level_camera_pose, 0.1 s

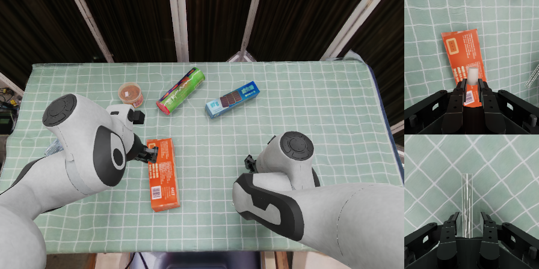R 200 803 162, -1 100 0, 76 1 -65, 34. L -142 693 191, 28 96 0, 96 -28 -9, 18. Camera 844, 2 93 36, 100 -2 0
R550701290499600500576501435034 L465673298528596500596472491018

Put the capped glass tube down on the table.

R549705292499600500576501435034 L465673298528596500596472491000
